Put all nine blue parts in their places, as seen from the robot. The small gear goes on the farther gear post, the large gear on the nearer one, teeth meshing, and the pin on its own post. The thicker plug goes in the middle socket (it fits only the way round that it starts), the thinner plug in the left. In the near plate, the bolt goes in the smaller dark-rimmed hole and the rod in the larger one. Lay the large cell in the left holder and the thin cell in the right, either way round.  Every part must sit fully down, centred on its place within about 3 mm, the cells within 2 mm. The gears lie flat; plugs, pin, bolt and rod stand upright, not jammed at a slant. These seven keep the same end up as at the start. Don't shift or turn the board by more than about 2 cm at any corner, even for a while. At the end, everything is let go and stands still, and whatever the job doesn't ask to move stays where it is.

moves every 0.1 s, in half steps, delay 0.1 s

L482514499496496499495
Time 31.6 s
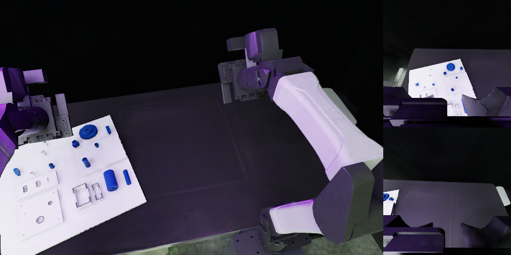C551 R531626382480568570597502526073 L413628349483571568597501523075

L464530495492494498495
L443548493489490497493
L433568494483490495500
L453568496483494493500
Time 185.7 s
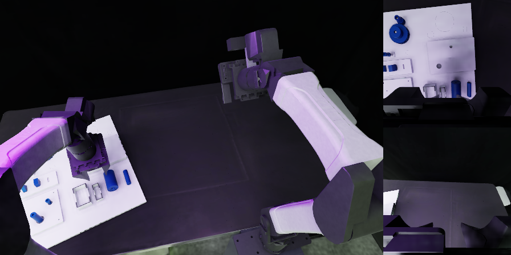C551 R531626382480568571597502526073 L434665338491597523593499538046

L532494483502492499500
L525494485502494499500
L522494488504494499500
L521490494504496499500
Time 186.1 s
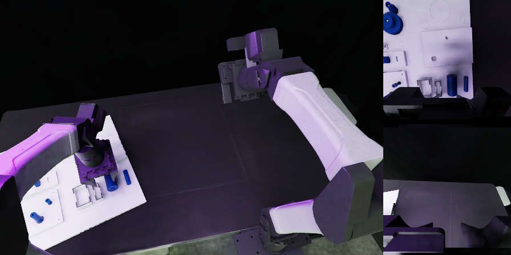C551 R531626382480568571597502526073 L439667335491597522592500539046

L520490496506496500500
L520490498507496498500
L518490495507496498500
L515490498507496498500
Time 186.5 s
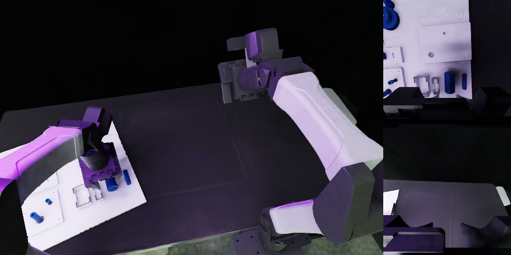C551 R531626382480568571597502526073 L441668333490597521592500540046

L511486503507496498500
L507484506506498500500
L505484506506498500500
L505484506506498500500
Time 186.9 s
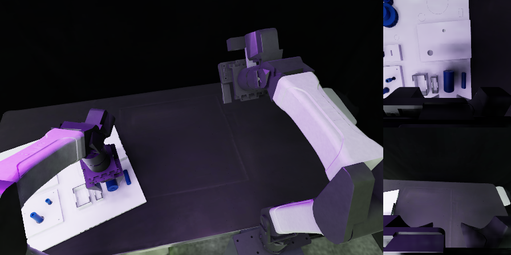C551 R531626382480568571597502526073 L442668333490597522592501540046

L505484506505498497500
L505486506
L503488505
L503492503
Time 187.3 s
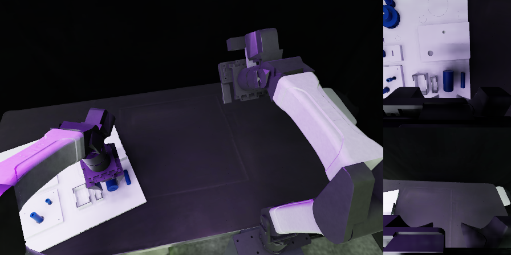C551 R531626382480568571597502526073 L442667333490597523591500541046

L501492502
L501494502
L501494502
hold
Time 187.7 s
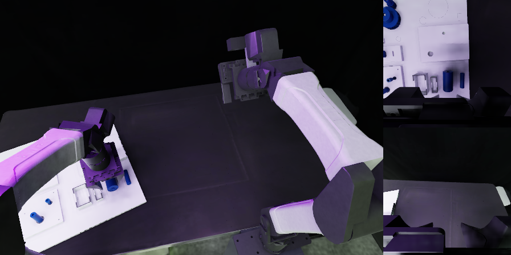C551 R531626382480568571597502526073 L442666334490596524591499541046

hold
hold
hold
hold
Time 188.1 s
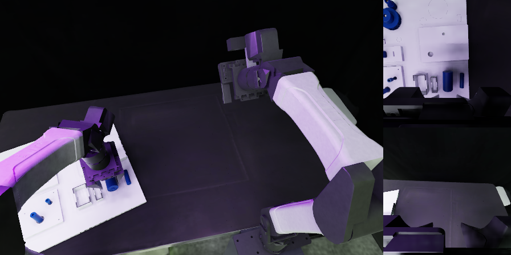C551 R531626382480568571597502526073 L442666334490597524591499541046

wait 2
L493510515
L488516526
L488518528
L487526529
L490528526502500501500
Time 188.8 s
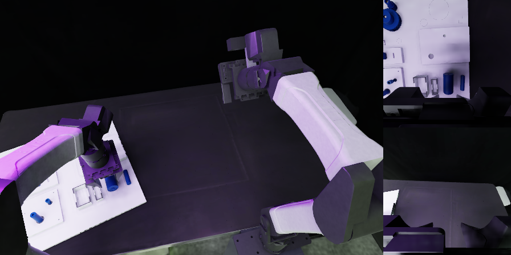C551 R531626382480568571597502526073 L441667336490597523591499542046

L492528527
L492526527
L494522521
L495524517
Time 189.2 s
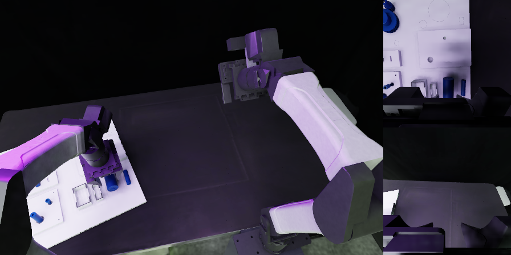C551 R531626382480568571597502526073 L440670338490597524591499542046

L495526515
L494526513
L495528511
L494528507
